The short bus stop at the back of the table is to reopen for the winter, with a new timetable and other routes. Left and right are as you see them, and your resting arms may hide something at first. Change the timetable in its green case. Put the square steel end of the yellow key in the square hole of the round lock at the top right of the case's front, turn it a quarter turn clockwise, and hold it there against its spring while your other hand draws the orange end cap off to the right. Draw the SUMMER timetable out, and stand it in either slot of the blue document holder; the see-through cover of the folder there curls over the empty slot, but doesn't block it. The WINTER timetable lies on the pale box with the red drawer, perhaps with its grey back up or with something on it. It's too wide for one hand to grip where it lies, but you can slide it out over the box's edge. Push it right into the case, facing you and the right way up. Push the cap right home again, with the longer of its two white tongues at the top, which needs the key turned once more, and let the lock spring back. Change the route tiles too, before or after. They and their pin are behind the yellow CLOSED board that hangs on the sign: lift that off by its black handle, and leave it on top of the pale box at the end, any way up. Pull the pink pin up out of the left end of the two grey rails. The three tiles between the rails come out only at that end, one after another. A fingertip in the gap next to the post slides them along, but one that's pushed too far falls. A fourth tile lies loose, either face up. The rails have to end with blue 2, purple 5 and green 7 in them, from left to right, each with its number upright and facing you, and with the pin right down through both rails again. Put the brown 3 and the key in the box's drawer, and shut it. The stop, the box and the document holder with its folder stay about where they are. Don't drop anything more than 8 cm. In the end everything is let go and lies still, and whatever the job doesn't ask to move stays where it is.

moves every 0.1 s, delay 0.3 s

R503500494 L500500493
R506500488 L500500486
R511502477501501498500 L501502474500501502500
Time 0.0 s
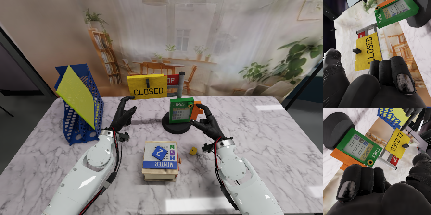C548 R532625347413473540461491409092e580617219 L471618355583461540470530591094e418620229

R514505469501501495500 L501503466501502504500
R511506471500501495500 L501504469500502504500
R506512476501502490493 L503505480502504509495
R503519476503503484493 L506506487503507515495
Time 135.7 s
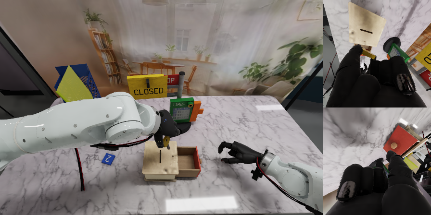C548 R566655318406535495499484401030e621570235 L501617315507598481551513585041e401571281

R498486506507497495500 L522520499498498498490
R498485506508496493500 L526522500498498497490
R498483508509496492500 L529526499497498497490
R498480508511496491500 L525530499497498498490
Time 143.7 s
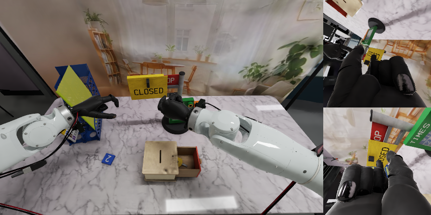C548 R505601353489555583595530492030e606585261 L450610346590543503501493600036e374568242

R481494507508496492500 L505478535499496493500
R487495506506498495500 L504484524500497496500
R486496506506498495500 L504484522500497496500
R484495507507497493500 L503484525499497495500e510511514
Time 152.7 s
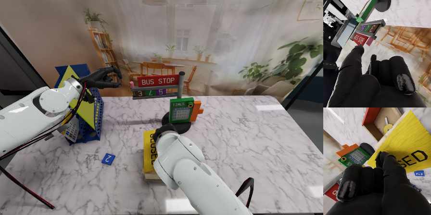C548 R504631317488599501509502400009e563621239 L452594372596525511489498599035e383577258

R501514499
R501512499
R500508499
R501507499
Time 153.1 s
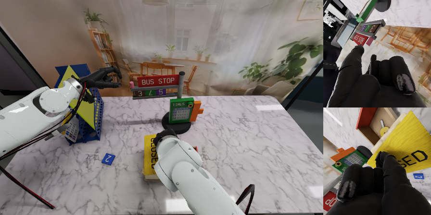C548 R504637316487599499508500400009e562622235 L452594372596525511489498599035e383577258

R501507500e496501492
R501509500e496501492
R500510499
R500506499
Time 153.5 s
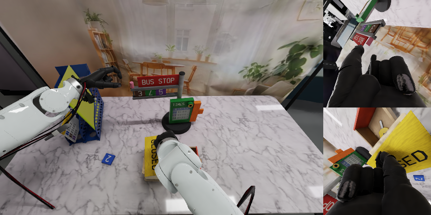C548 R504640316487599499508500400009e563622233 L452594372596525511489498599035e383577258

R501503500
hold
hold
hold
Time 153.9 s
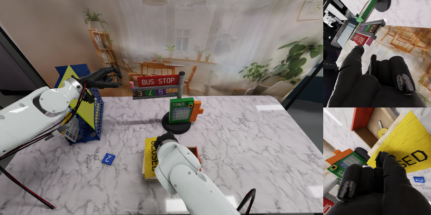C548 R504642316487599499508500400009e562622231 L452594372596525511489498599035e383577258

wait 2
R500501500500501500519 L504502501
R500500500500500500519 L508504502500500498500
R500500499500500500512 L515508503500500496500
L520512503499500495500
R499493500 L523515503499500494500
R499486500 L522514504500500494500
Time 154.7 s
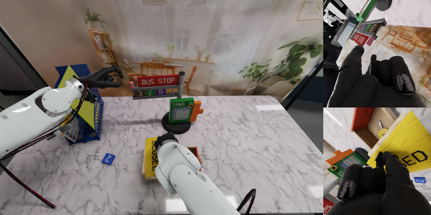C548 R505643316487599499507500400019e562622231 L454595373596523512488498599035e384578259

R499479501500500500506 L516512502499500496495
R499478501500500500506 L510508500499501498495
R499479502 L505504500
R499483501e487501499 L504504500
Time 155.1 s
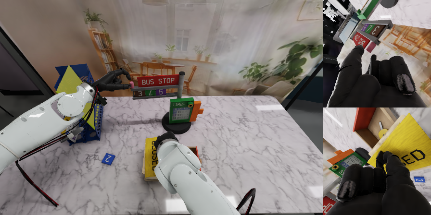C548 R505640316488599498507499400022e561622232 L462599375598516512488499599034e388582262

R500486501e487501497 L503503500500500499500
R500491500 L502503500
R500493500 L501503499
R500492500 L501502499
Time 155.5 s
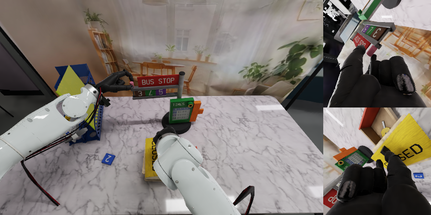C548 R504633316488599498507499400025e558622234 L464600375598515512488500599031e390584263

R500491501e489501496 L501502499
R500490501e486501495
R499493500
R500497500 L500501500500500500471
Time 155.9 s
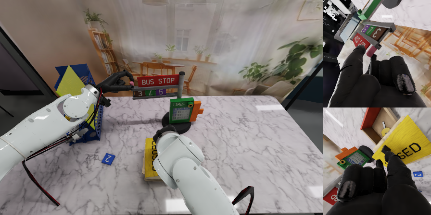C548 R505630316488599498507499400025e555623234 L464600375598514512488500599031e390584263

L500500500500500500471
L500501500500500500492
L500501500500500500492
L500500500500500500492
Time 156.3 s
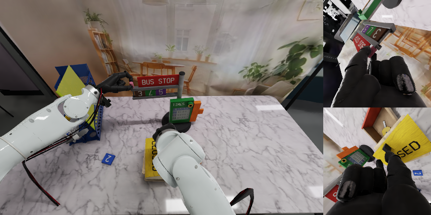C548 R504628316488599498507499400025e552623233 L464600375598514512488500599012e390584263

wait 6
R501499503501498499500 L500494500
R502498506502496498500 L500488500
R504495514505492496506 L500477500
R506494519507488494506e510499507 L500468500
R508493523508486492506e514498510 L500464500
R507494524508486492500 L500464501
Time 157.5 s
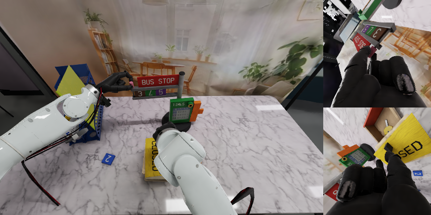C548 R505627318490599500512501401026e553623234 L464599375598514512488501599012e389583263

R508493527508485492506 L499465500
R509493527508485491505 L498465499
R509493525508487492506 L491476486
R508494522507487493500 L485486474501500501492
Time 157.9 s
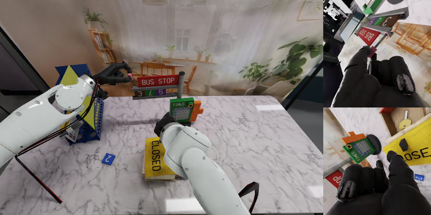C548 R507624327498599510532510406033e560622238 L464588375598514511488501599012e387580262

R506496517505490494500 L484495475
R507496516505492494500 L484508480500500506492
R505495517506490494500 L482518482500500510492
R506496517506490494500 L481522483499500511492
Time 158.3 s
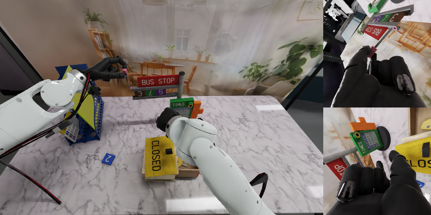C548 R509621336505598521551516416038e569619245 L461580368598515511489500599012e382576257

R506496518505490494507 L482525484499501512492
R506496518506489494507 L482527485500501514492
R506496517506490494500 L484525487499501513492
R506497517505490494505e525481516 L484525487499501512492
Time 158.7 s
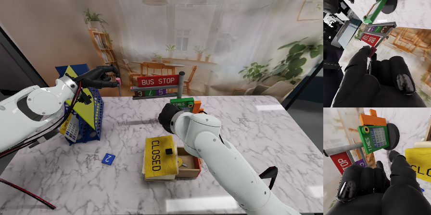C548 R511619342509595530564518425040e576615249 L454587361595528511489499599012e378572250

R506496518505490494500e526478518 L483526487499500513492
R507495518506491494500 L484525487499500512492
R506495518506490494500 L484525487499501512492
R506496518506489493500 L482527487499501513492
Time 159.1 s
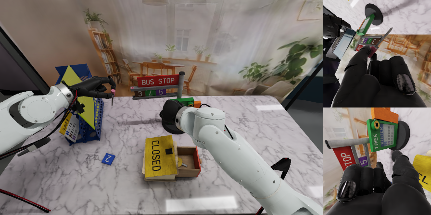C548 R512617349510591540576519437047e584609255 L448598356589545509490498600012e375568245

R507497518505491493500 L484525487499500512492
R506497517505491494507 L485525487499500512492
R507496518505489494507e516476513 L484527486499501513492
R508496518505490494500e514477512 L484525487499501512492
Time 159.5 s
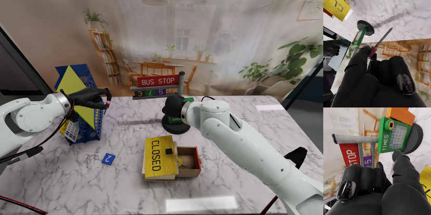C548 R514615356511586549585517451048e591601260 L441609351579561508492498600012e373566241

R508496518505492494500 L484525487499500512492
R505497516505491495500 L483527487499500514492
R506497515505492495500 L485526487499501512492
R506498511503495496500 L485525487499501512492
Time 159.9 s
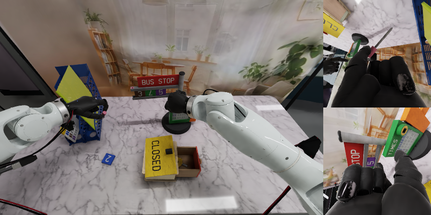C548 R516613363510581557593513465053e596594264 L435619346567574507493498600012e372564238

R504499507502497498500 L483527486499500513492
R503500506501497498500 L485525487499500512492
R503501503 L485526486499501512492
R502500502 L484527486499501513492
